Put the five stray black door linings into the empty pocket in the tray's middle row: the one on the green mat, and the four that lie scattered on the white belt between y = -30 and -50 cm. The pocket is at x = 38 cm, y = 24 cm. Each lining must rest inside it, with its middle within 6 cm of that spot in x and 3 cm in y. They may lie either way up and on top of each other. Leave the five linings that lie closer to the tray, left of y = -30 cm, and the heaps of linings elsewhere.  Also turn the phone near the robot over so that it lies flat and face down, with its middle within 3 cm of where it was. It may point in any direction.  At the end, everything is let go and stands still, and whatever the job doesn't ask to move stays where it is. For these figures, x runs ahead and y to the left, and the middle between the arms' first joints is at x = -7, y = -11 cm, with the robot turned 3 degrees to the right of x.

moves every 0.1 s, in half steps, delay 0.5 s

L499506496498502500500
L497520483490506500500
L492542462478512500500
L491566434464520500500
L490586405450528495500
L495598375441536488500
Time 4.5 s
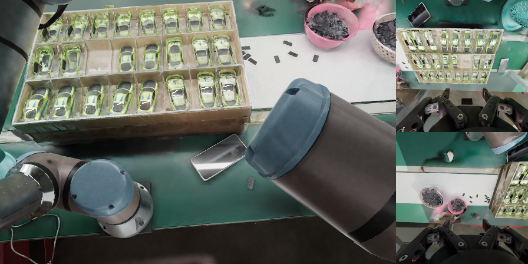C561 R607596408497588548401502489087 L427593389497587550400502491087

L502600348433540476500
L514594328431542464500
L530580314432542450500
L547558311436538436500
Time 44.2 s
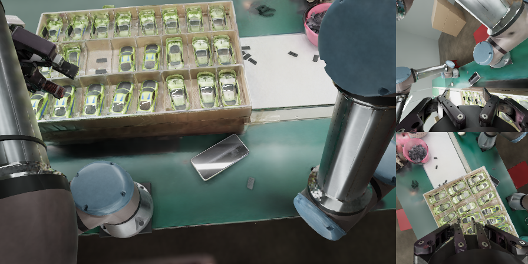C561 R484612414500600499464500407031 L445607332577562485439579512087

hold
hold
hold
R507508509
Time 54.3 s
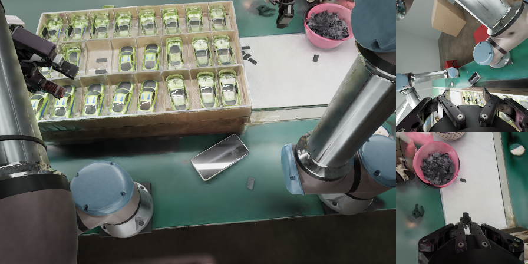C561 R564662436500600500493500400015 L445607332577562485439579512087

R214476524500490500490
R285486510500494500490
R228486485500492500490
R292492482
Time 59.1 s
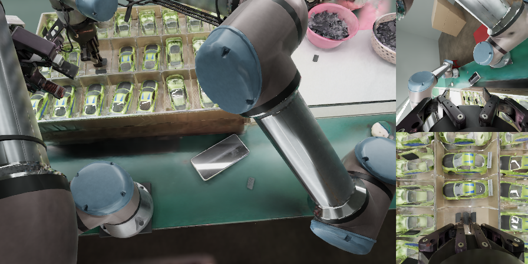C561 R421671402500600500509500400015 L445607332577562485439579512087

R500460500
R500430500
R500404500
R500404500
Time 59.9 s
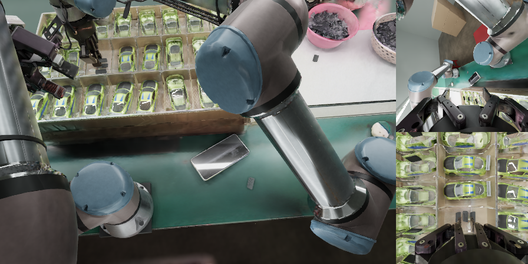C561 R421667402501600500509500400027 L445607332577562485439579512087

R500486500
R500490500
R500492500
R500494500
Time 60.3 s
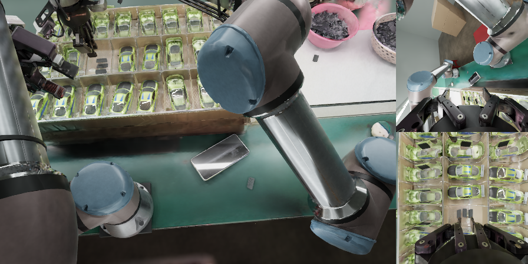C561 R421658402501600500509500400027 L445607332577562485439579512087

R500496500
hold
hold
hold
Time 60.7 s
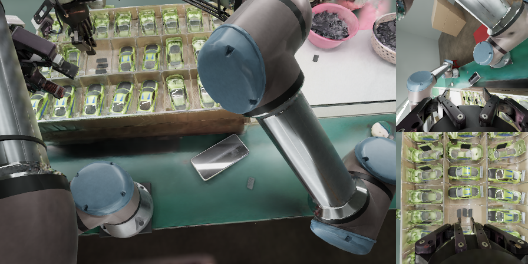C561 R421656402501600500509500400027 L445607332577562485439579512087

hold
R510500512498504500500
R539496547500514500500
R589490597500530500500
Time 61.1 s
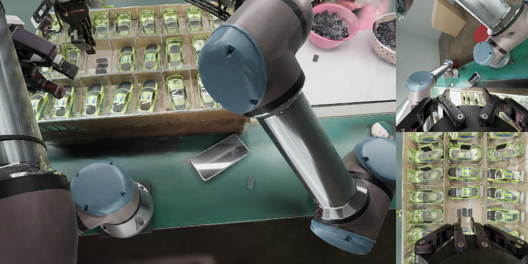C561 R421655402500600500509500400027 L445607332577562485439579512087

R652484652500552500500
R723478703500572500500
R694482670500562500500
R750480687500576500500
R692486635500558500500
R758486652500576500500
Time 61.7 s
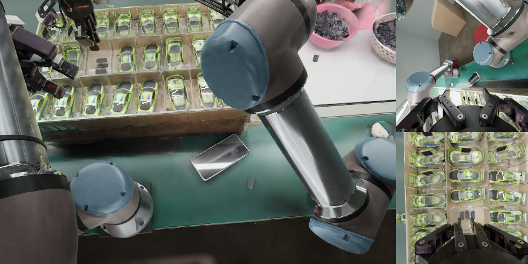C561 R426654407500600500504500400027 L445607332577562485439579512087

R702490612500560500500
R778490627500580500500
R719494593500562500500
R798496596500584500500
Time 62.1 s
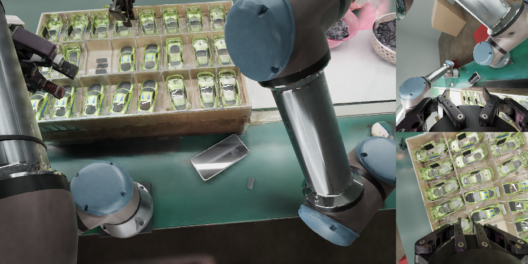C561 R450652430500600500476500403027 L445607332577562485439579512087

R732498567500564500500
R806500561500586502500
R737502539500566502500
R800508524500586502500
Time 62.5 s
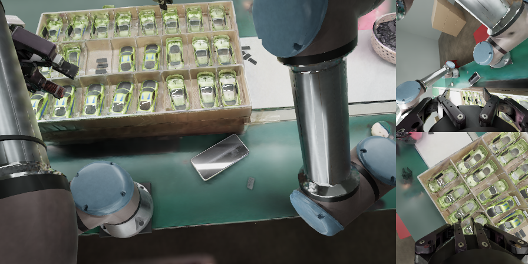C561 R478650446500600500450500413027 L445607332577562485439579512087

R732508510500566500500
R786514489500584500500
R716512483500566500500
R761520458500582500500
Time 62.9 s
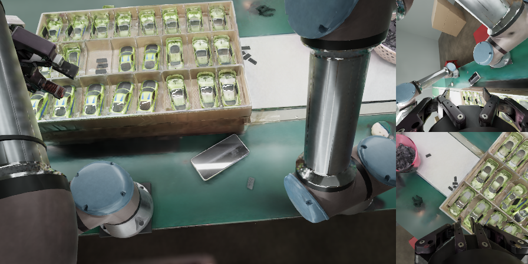C561 R510650456500600500426500433027 L445607332577562485439579512087

R698516461500562500500
R730524436498576500500
R742532414498584500500
R696528424498570500500
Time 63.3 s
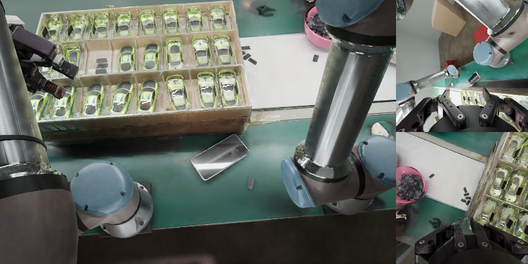C561 R541650458500600500409500459027 L445607332577562485439579512087

R694532410500574500500
R673532406500570500500
R652532407500564500500
R617526421500550500500
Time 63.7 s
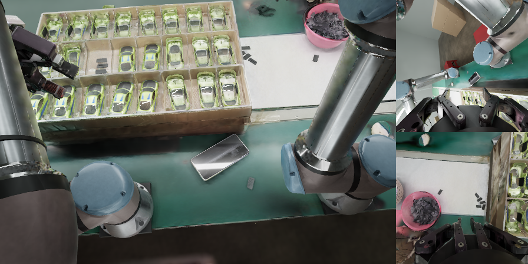C561 R569652453500600500401500488027 L445607332577562485439579512087

R577520444500534500500
R544512467500520500500
R523508482500510500500
R512504492
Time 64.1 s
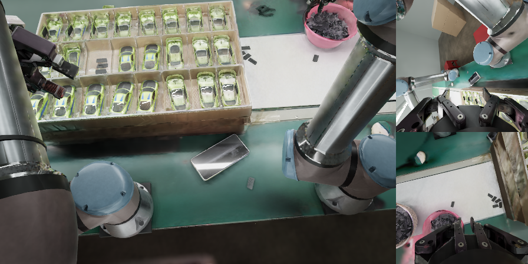C561 R593656443500600500402500519027 L445607332577562485439579512087

R505504497
hold
hold
hold
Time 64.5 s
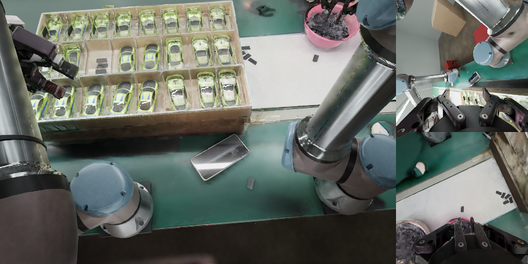C561 R604658435500600500407500536027 L445607332577562485439579512087

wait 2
R500516502
R503558505
R505614505
R504666501
R503696492
R499696482
R498664477
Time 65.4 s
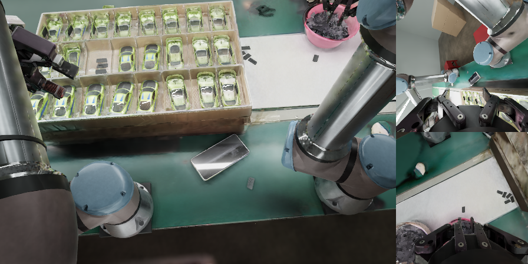C561 R605659435500600500407500537027 L445607332577562485439579512087

R497612481
R498568487
R499534492
R501516496
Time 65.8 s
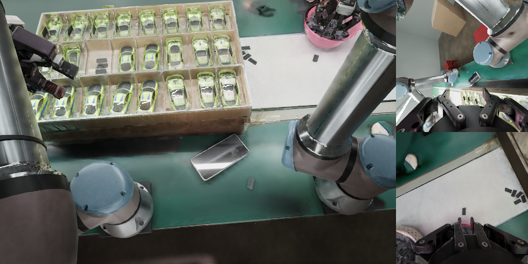C561 R606676435500600500407500537027 L445607332577562485439579512087

R500508498
hold
hold
hold
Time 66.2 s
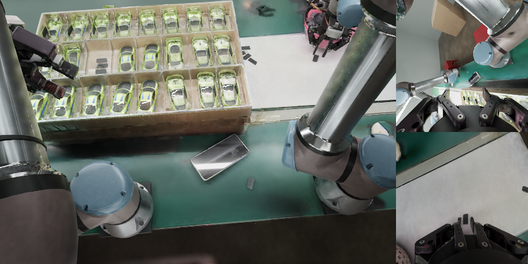C561 R606692433500600500407500537027 L445607332577562485439579512087

hold
hold
R500506500
R498524502
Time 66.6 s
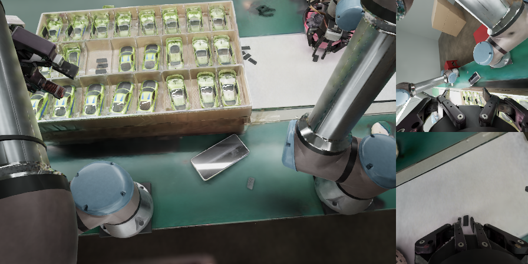C561 R606693433500600500407500537027 L445607332577562485439579512087

R496532501
R496530501
R496522499
R498512500
R498506500
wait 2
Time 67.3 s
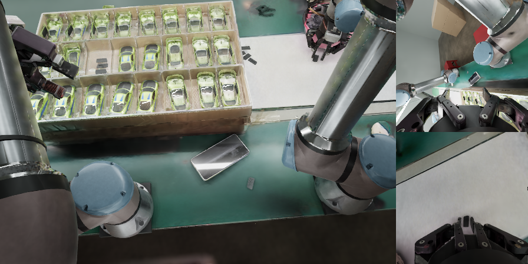C561 R606695433500600500407500537027 L445607332577562485439579512087

hold
hold
R500502500
R500506500
